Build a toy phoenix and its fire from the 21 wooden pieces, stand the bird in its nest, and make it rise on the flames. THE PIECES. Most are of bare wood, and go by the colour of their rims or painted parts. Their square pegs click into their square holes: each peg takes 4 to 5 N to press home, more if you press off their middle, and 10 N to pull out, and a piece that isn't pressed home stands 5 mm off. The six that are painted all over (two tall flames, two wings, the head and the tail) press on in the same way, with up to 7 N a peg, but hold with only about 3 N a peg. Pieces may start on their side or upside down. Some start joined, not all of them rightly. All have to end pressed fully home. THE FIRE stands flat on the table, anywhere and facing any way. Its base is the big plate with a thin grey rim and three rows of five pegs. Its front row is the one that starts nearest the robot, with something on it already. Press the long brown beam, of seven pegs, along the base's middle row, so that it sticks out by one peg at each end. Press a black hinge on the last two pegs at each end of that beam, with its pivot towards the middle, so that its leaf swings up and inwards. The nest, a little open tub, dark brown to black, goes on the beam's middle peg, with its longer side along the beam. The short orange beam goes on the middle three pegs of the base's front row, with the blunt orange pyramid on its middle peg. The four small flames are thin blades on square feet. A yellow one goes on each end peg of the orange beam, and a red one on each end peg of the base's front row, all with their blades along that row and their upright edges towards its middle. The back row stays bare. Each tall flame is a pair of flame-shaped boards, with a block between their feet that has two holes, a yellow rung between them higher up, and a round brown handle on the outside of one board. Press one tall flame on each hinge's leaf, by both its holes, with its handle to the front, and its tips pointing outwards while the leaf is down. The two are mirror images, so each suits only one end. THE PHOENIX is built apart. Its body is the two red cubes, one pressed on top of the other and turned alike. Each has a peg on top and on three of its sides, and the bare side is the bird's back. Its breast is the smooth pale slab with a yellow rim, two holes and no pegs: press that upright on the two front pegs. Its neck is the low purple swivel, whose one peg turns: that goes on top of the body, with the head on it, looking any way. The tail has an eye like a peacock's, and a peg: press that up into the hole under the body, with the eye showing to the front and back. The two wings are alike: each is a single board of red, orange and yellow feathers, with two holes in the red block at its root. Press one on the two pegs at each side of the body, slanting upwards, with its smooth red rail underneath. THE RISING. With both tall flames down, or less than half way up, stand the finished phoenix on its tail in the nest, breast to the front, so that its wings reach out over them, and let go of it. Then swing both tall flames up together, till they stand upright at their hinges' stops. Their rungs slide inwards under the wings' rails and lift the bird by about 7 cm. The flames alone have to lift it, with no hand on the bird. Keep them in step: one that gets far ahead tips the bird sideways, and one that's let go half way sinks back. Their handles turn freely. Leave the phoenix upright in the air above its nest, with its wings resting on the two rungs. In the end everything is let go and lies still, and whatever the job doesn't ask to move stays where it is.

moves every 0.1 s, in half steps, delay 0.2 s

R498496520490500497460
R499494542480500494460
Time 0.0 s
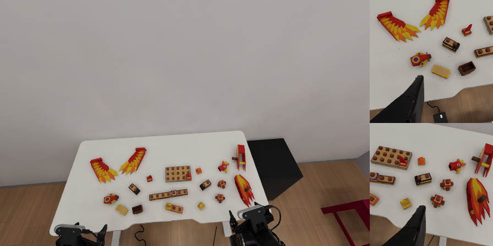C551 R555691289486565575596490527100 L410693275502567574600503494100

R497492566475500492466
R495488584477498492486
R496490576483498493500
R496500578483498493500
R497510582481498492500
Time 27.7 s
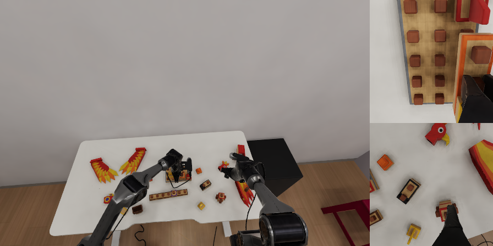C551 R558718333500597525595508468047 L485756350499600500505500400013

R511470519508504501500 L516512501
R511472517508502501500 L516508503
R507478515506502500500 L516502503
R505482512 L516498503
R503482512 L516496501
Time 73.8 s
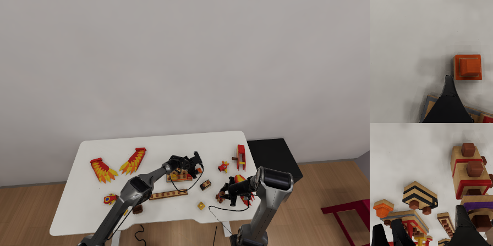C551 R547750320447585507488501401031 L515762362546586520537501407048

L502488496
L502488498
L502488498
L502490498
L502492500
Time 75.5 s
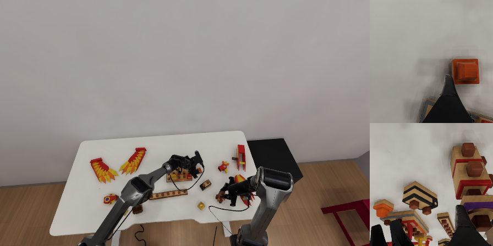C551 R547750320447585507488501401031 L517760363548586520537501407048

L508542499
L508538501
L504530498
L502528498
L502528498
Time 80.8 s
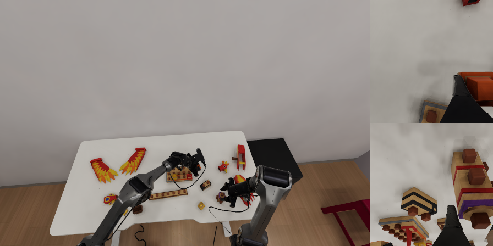C551 R548751320449586507488501401047 L516749361549586516529502404031

R522440496514496495500 L424456476508524497490
R513454487515488493500 L424488474506522498490
R503466482513482491500 L426514472502518500490
R498472480513476489500 L426532470500516502490
R495480486509480493500 L447524480500510502490
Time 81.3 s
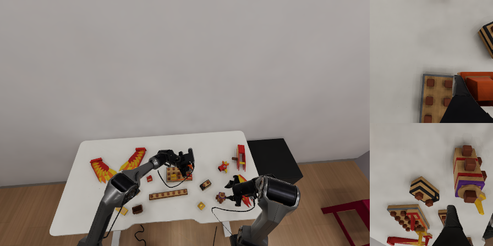C551 R552741319452587513492511401047 L503742355552585511513504401031

R493484485511476493500 L459536489498506502490
R491486483511470491500 L464550493494502504490
R491488483511470491500 L466552493492500503490
R491488481511464487500 L468562493494498504490
R492488479513460485500 L472564496
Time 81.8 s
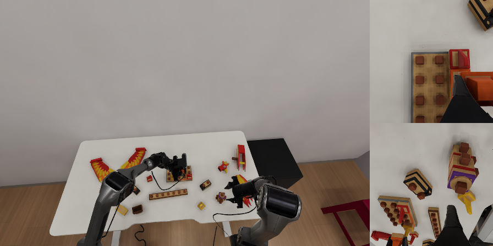C551 R551738316455589512509517402047 L494750351550586505507502400031

R495492486511470489500 L482546499
R497494486511468489500 L486526501
R497494486511462487500 L490512501
R495494484513454485500 L490508501
R495494482513452483500 L490508501
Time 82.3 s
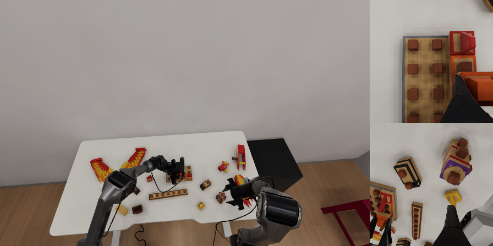C551 R549737313459591508532523408047 L492757350550587504507500400031

R497496484513452483500 L490508501
R499496486513452483500 L492506501
R499498488513450485500 L494504500
R499498488513450485500 L498504498
R499498490511450485500 L498502500
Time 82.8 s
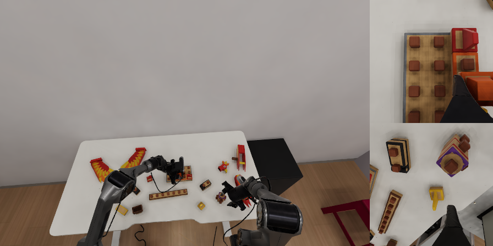C551 R548737310467594503562525425047 L491757351550587504508500400031

R499498490511450485500 L500500500
R501496492511450485500
R500496494513450485500
R500496496513450487500
R500498498513450487500
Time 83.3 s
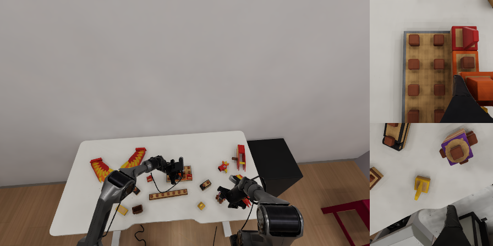C551 R546737306474597499585522452047 L491758350550587504508500400031

R500498498513450487500
R500498500511450487500
R500498500511450487500
R500498504511450487500
R500496506513450489500
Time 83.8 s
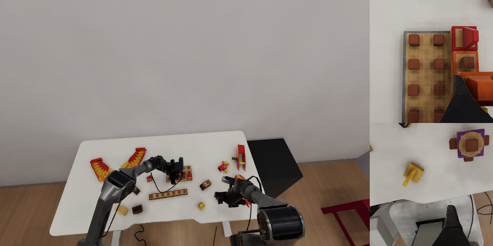C551 R546738305482598497597517484047 L491758350550587504508500400031

R497496508513450489500
R499494510511466493500
R501494510508480495500
R501494512506492498500
R501494512506496498500
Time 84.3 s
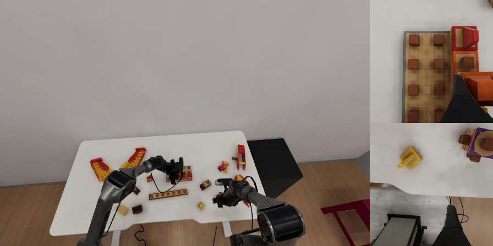C551 R545738304488599497599512511047 L491758350550587504508500400031

R501494512506496498500
R501494512
R501494510
R499494508
R500496506
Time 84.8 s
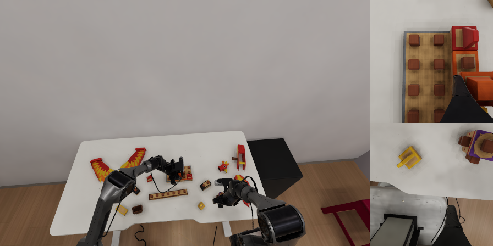C551 R546738305489599498598511514047 L491758350550587504508500400031

R500498504
hold
hold
R496500502502486496500
R494500502504470494500
R492502503505458492500
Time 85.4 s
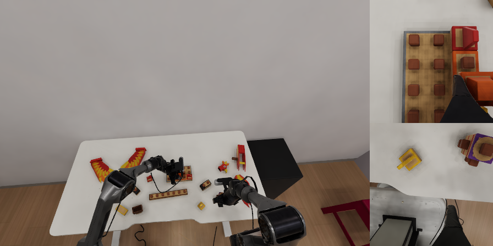C551 R545738305490599499598510516047 L491758350550587504508500400031

R492502503505454490500
R492504503505450490500
R492506501505450488500
R492508501505450488500
R490508501505450488500
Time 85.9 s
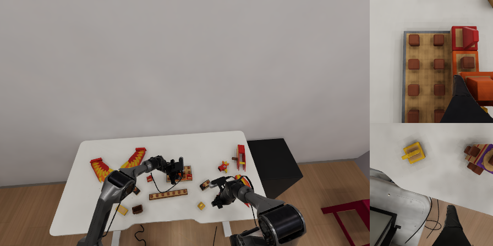C551 R543737306495600502589504545047 L491758350550587504508500400031

R488508503503450490500
R488508503503450490500
R486508503503450490500
R486508503503452488500
R486508503503452488500
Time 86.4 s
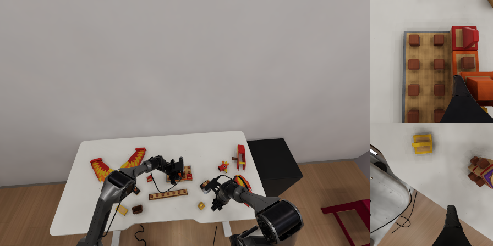C551 R541738308501600505569496573047 L491758350550587504508500400031

R484508503503450488500
R482510503503450488500
R482510503503450488500
R480512502503450490500
R480512502501450488500
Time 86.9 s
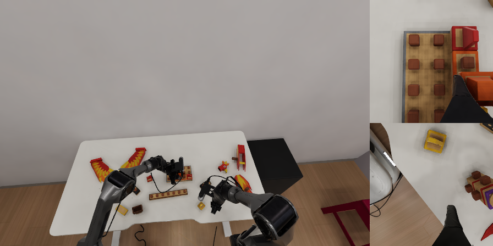C551 R537739309505599510540489591047 L491758350550587504508500400031

R478512502501450488500
R478512502501450488500
R476514500501450488500
R476516500501450488500
R474516500501450488500
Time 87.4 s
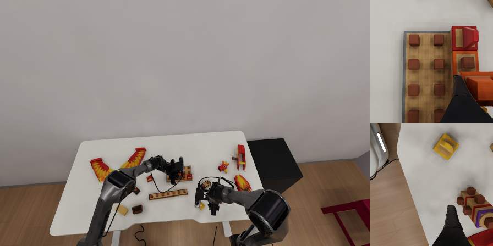C551 R532741310508599514506486599047 L491758350550587504508500400031

R474518500501450488500
R472520498499450488500
R472522496499452486500
R472524494499452486500
R472526494499452486500
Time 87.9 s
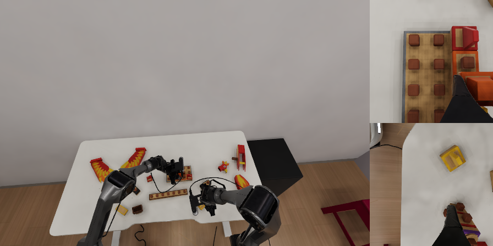C551 R525743310509598518471485595047 L491758350550587504508500400031

R474532494497450484500
R475536492497450482500
R481544492495456482500
R487546493493466481500
R492544495493474483500
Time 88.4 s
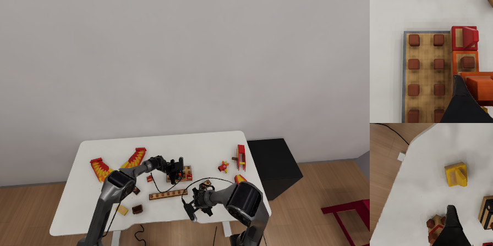C551 R519749309512597521440490580047 L491758350550587504508500400031

R496532496495482488500
R502526496495488492500
R508524499496494494500
R510524499496496494500
R512524501498498494500
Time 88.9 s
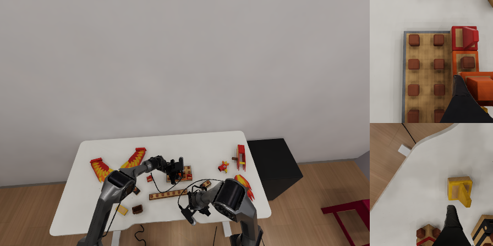C551 R517755309516597520431497572047 L491758350550587504508500400031

R512524503
R512522503
R510520501
R510514501
R510510499
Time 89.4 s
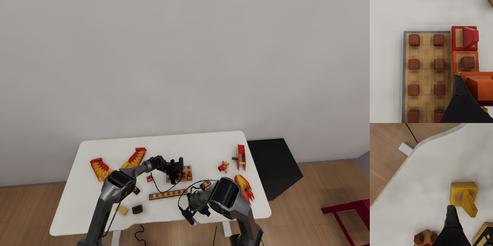C551 R517759309517597520429498570047 L491758350550587504508500400031

R510506499
R510506499496504496500
R510506499
R512506499
R512504497
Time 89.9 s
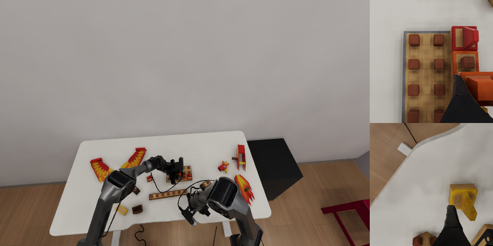C551 R517760309516597520429498570047 L491758350550587504508500400031

R510502499
R508500499
R506500498
R504500498
hold
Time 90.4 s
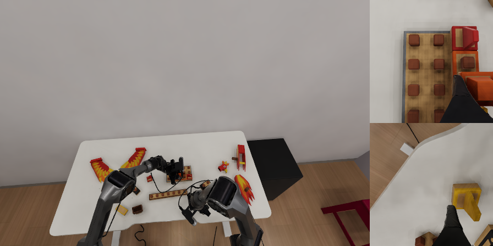C551 R518760309518597519430499571047 L491758350550587504508500400031

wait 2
R504518502 L494502502
R507532507 L488504503
R506530506 L488504503
R499528508 L488502501
R497528508 L490502501
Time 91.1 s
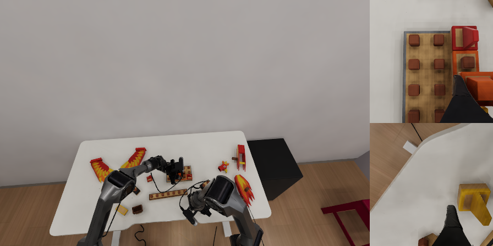C551 R520764309520596518430502571047 L491758351550587504507501400031

R498526506 L494500500
R496522506 L494500502
R494520506 L494500502
R494516504 L496500502
R492510503 L498502500
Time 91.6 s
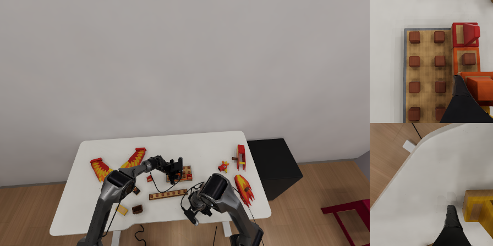C551 R522769310521596518430502571047 L490758351550587504508500400031

R490504503 L498504500
R490502501 L498508500
R490502501 L498514500
R492502501 L498512500
R494500502 L498512498
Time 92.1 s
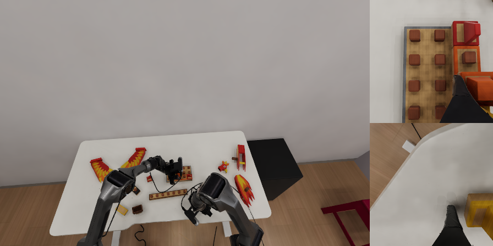C551 R521770311520596518430501571047 L490758351550586504508500400031

L498508498
L498508498
L498508498
L498508498
L498508498
L498508498
L498508498
L498506498
L498506498
L498506498
L498506498
L498506498
L498506498
L498506498
R500500500502500500460 L500494496
R500500500502500500460 L500484496
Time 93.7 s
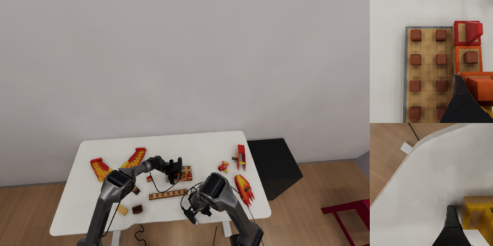C551 R521770311519597518430500571047 L490759351550586505508500400031

R500500500500500500467 L500480496
R502500498500498500470 L500480496
R502500498500498500470 L500482498
R500500498500500500470 L502484498
L502488498
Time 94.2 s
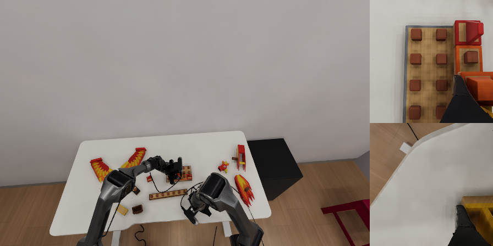C551 R521770311518597519430499571031 L489759351550587505509500400031

L502492500
L502494500
L500496498
L500502498
L500506498
L502506496
L500504496
L500506496
